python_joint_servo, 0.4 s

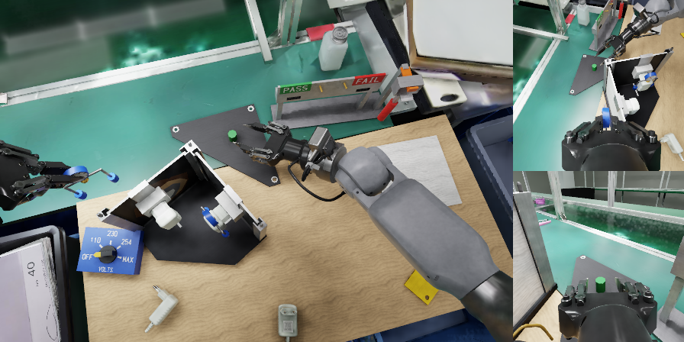R joints -157 -79 99 55 84 1 -28, 650 220 58, 24 88 -42, 97 -26 1, 49. L joints 63 52 -6 -91 -93 10 62, 438 427 269, 35 -37 -86, -72 -69 0, 11. Camera 363 114 768, 28 7 -96, 23 -97 0
right.servo_j([-2.741, -1.373, 1.723, 0.967, 1.466, 0.023, -0.487])
right.gripper.move(0.049)
left.servo_j([1.101, 0.910, -0.101, -1.580, -1.626, 0.175, 1.089])
left.gripper.move(0.011)

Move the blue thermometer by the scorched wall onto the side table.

left.servo_j([1.227, 0.719, -0.108, -1.553, -1.496, 0.075, 0.981])
left.gripper.move(0.004)
